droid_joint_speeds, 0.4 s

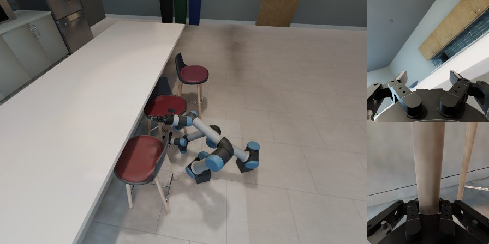R joints -121 -25 67 -208 -92 10, 378 619 278, 53 81 -25, 80 -58 -15, 15. L joints -150 -118 111 -206 -37 66, 53 665 918, 3 94 33, 79 18 -58, 85. Camera -834 661 1746, 68 -17 -71, -25 -97 0

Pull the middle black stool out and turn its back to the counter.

[0.01, -0.07, 0.13, -0.04, 0.01, -0.01, 0.82, 0.00, 0.00, 0.00, 0.00, 0.00, 0.00, 0.00]
